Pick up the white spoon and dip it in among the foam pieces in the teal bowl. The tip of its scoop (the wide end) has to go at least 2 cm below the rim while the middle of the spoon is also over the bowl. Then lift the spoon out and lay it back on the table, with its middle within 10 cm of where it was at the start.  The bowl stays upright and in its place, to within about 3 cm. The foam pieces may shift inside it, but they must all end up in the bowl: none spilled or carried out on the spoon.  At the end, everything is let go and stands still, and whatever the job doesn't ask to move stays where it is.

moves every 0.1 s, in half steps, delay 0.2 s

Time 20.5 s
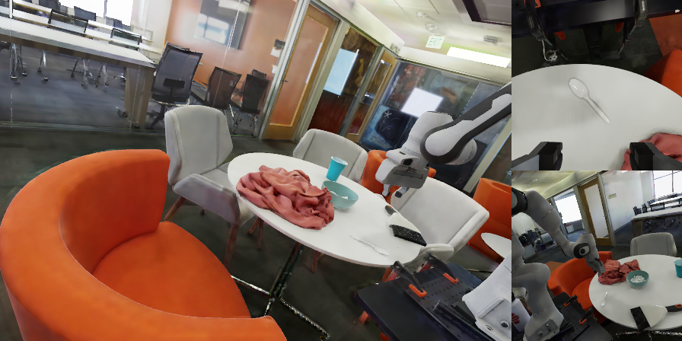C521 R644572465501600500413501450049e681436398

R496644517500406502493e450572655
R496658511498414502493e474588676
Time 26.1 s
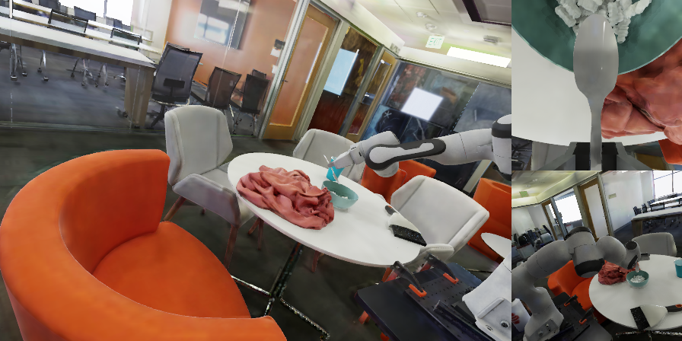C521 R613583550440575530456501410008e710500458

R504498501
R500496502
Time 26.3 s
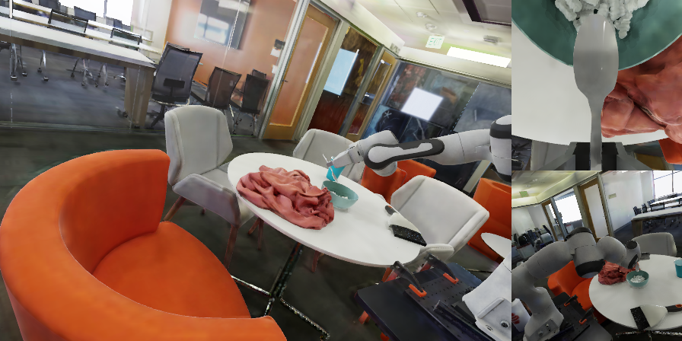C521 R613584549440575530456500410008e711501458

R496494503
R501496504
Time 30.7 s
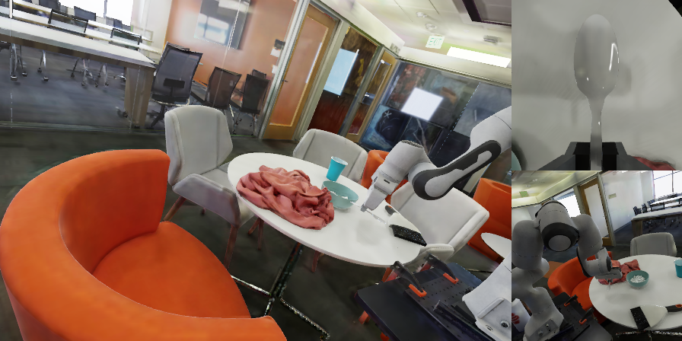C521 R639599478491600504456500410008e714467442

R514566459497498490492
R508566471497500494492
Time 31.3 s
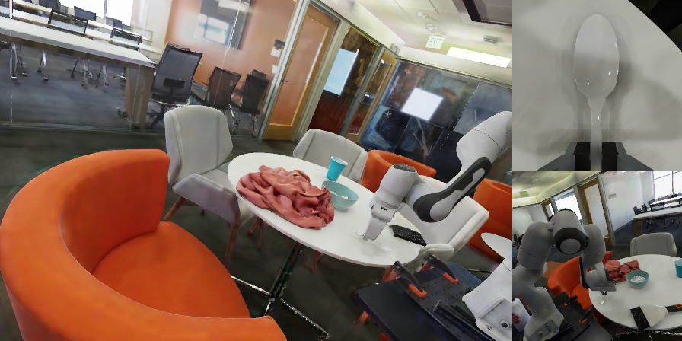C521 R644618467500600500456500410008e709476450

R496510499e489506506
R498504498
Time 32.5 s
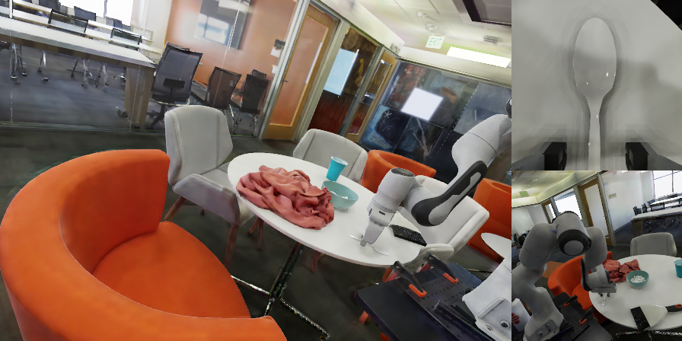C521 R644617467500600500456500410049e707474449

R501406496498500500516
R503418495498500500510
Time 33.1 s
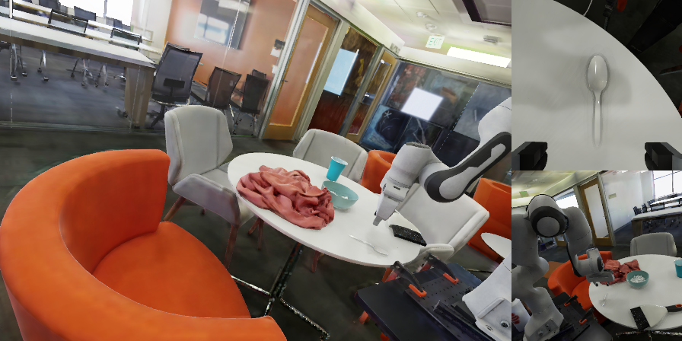C521 R644594467500600500456501410077e707455433

R504504499
R500502500
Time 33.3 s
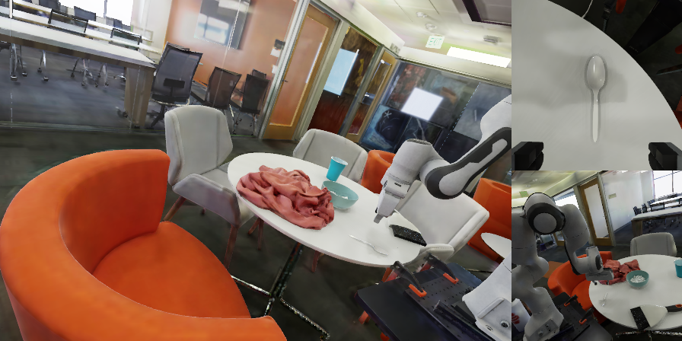C521 R643592467500600500456500410077e706453432

hold
hold
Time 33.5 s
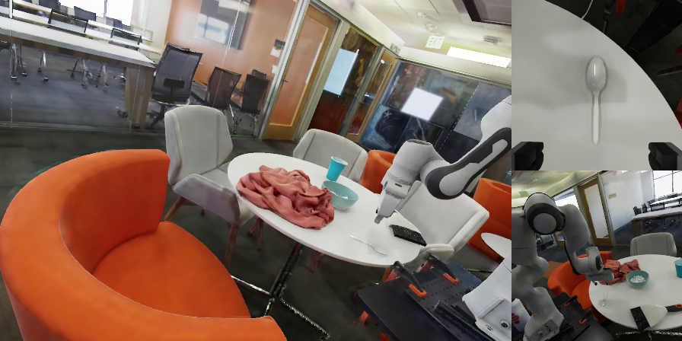C521 R644593466500600500456500410077e706453432

hold
hold
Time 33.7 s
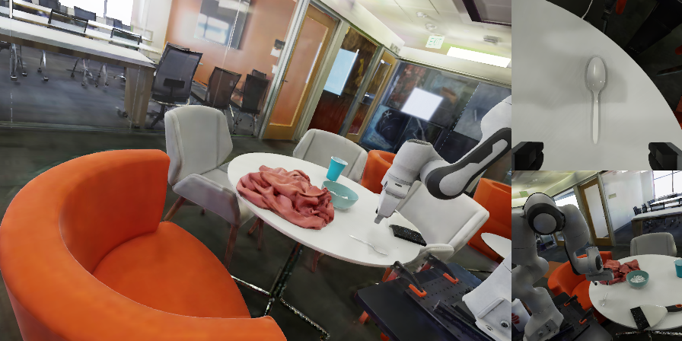C521 R644593466500600500456500410077e706454432

hold
hold
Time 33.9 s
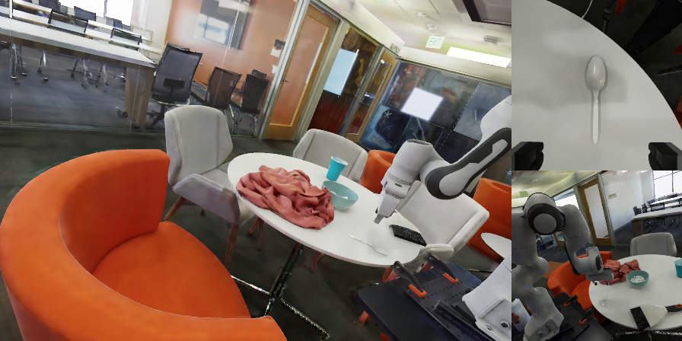C521 R644593467500600500457500410077e707454432

hold
hold
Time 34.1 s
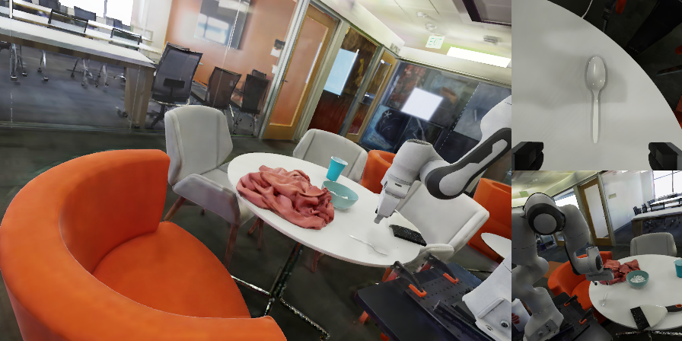C521 R644593467500600500457500410077e707454432

hold
hold
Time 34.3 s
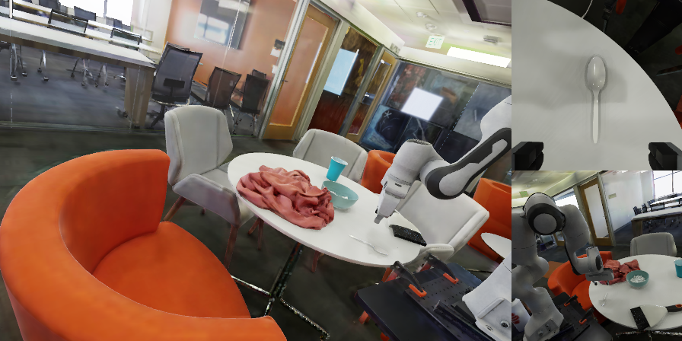C521 R644593467500600500457500410077e707454432

hold
hold
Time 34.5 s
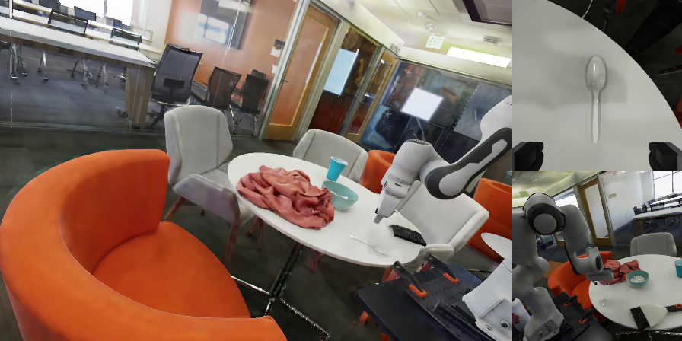C521 R644593467500600500457500410077e707454432

hold
hold
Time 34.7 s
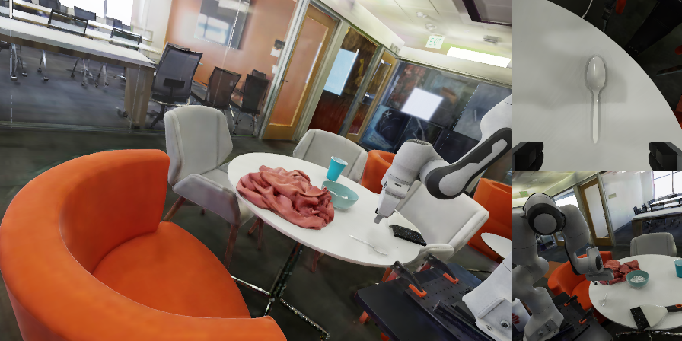C521 R644593467500600500457500410077e707454432

done
